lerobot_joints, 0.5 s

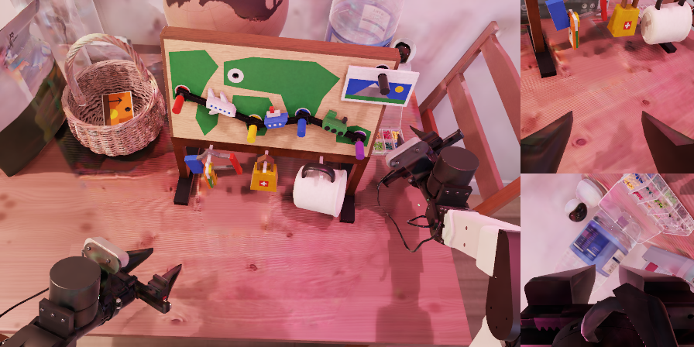R joints -6 110 55 39 -11 -45, 530 -322 134, 96 10 -28, -26 73 -64, 26. L joints -24 52 21 0 14 -6, 259 146 130, 66 -55 -51, -52 -83 22, 64. Camera 0 4 849, 52 -3 -85, -1 -100 3
{"right_j1.pos": -5.8, "right_j2.pos": 109.9, "right_j3.pos": 55.4, "right_j4.pos": 39.0, "right_j5.pos": -10.7, "right_j6.pos": -45.0, "right_grip.pos": 29, "left_j1.pos": -23.6, "left_j2.pos": 52.0, "left_j3.pos": 21.0, "left_j4.pos": 0.5, "left_j5.pos": 13.7, "left_j6.pos": -5.9, "left_grip.pos": 73}

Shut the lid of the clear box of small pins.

{"right_j1.pos": -5.2, "right_j2.pos": 116.9, "right_j3.pos": 76.1, "right_j4.pos": 10.9, "right_j5.pos": -3.3, "right_j6.pos": -26.1, "right_grip.pos": 36, "left_j1.pos": -23.6, "left_j2.pos": 52.0, "left_j3.pos": 21.0, "left_j4.pos": 0.5, "left_j5.pos": 13.7, "left_j6.pos": -5.9, "left_grip.pos": 74}
